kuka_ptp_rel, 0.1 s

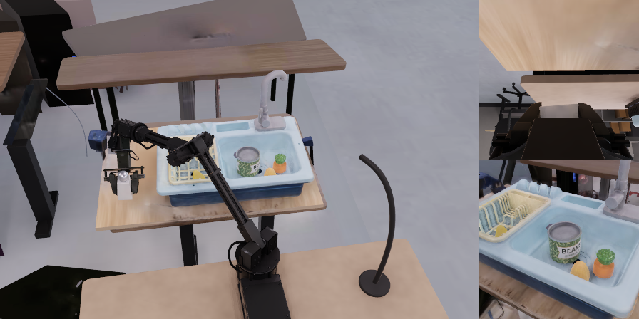R joints 40 43 -31 31 113 44, 234 293 49, -76 3 -65, -3 -100 0, 35. Camera -665 147 927, 74 -12 -67, -15 -99 0

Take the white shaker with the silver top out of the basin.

PTP_REL {A1 -0.05, A2 0.77, A3 0.01, A4 0.24, A5 0.05, A6 0.02}
GRIP(0.0)
